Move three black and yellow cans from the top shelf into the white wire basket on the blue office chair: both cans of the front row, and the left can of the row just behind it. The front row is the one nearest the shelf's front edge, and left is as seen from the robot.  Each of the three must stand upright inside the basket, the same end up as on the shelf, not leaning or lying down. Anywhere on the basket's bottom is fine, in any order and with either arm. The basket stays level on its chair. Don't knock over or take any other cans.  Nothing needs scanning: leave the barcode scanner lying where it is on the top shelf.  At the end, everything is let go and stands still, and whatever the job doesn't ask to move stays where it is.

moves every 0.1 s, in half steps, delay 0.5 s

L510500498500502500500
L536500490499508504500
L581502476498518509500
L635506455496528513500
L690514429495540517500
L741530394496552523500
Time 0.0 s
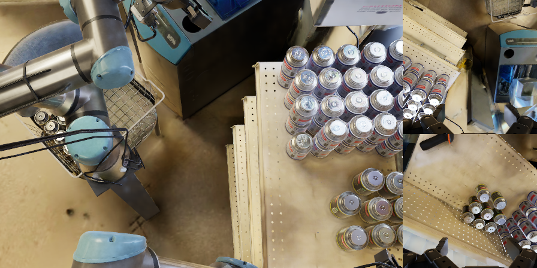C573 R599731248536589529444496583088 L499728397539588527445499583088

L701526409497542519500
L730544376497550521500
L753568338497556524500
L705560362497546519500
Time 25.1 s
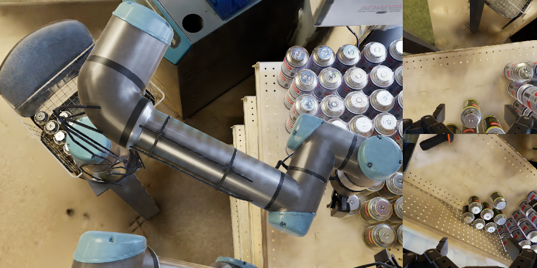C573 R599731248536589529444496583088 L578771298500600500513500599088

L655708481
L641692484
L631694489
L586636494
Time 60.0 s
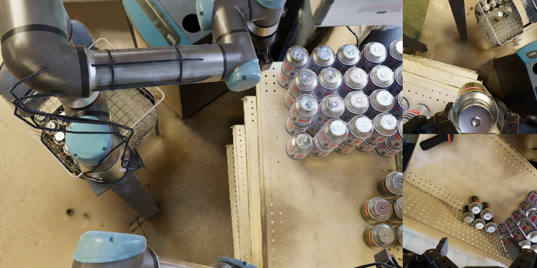C573 R599731248536589529444496583087 L536783394501600500468500595066

L360584619500446500490
L307606636500432500490
L258622640500420500490
L295602611500432500490
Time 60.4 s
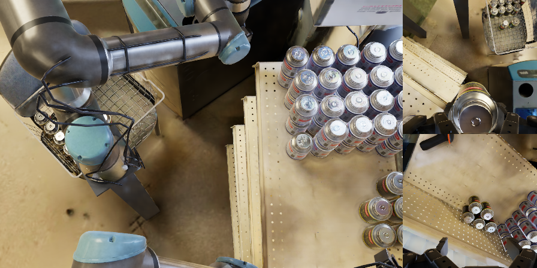C573 R599731248536589529444496583087 L520797418500600500441500581066

L252614605500422500490
L314584569500442500490
L272598562500432500490
L238608546499422501490
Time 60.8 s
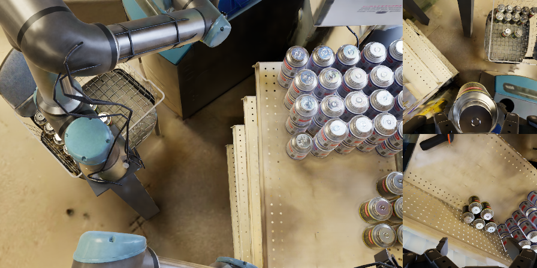C573 R599731248536589529444496583087 L500808436500600500422500562066

L284588531499436501490
L254596513499428501490
L239600491500424500490
L291580487500440500490
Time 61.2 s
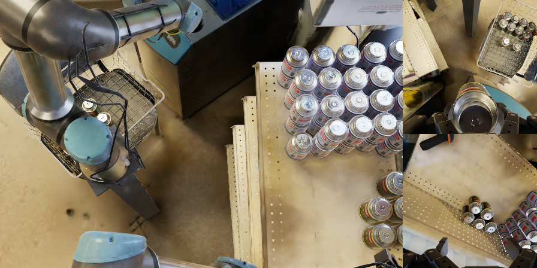C573 R599731248536589529444496583087 L471822450500600500406500533066

L276582468500436500490
L276582449500434500490
L268584431500430500490
L320566440500444500490
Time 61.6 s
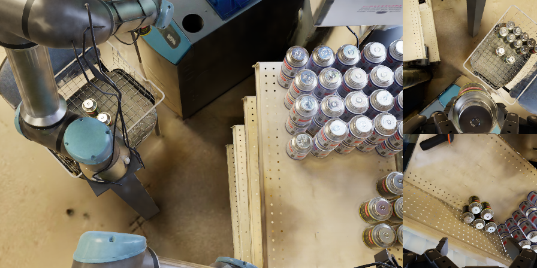C573 R599731248536589529444496583087 L442834454500600500400500504066

L329562430500444500490
L345558425500448500490
L353554419500450500490
L368550419500454500490
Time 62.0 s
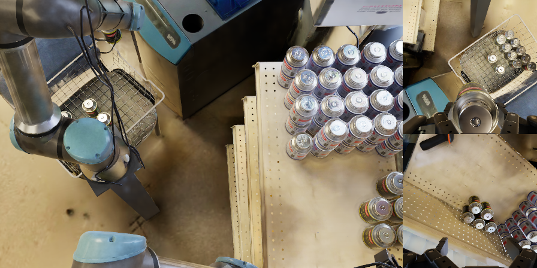C573 R599731248536589529444496583087 L414844450500600500403500476066

L393540428500462500490
L423530445500472500490
L451520464500482500490
L473512479500490500490
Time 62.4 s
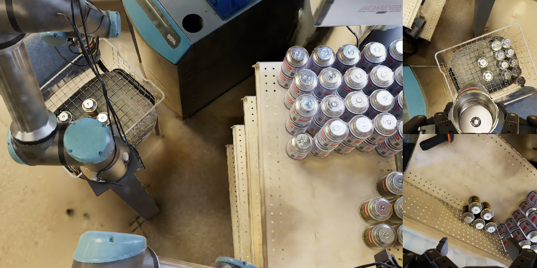C573 R599731248536589529444496583087 L396850442500600500410500457066

L485508489500494500490
L493504493
L496504496
hold
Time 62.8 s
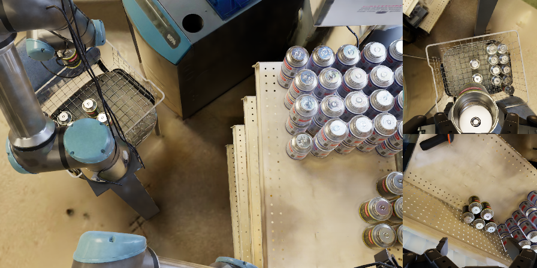C573 R599731248536589529444496583087 L381856433500600500419500442066

hold
hold
hold
L500506506
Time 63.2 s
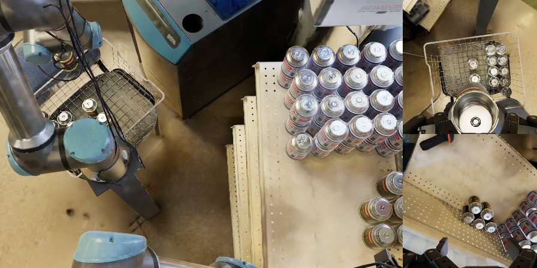C573 R599731248536589529444496583087 L380856432500600500420500440066

L501518517
L503538535
L506564559
L513596579
L518628594
L522662604
L528694606
L535726599
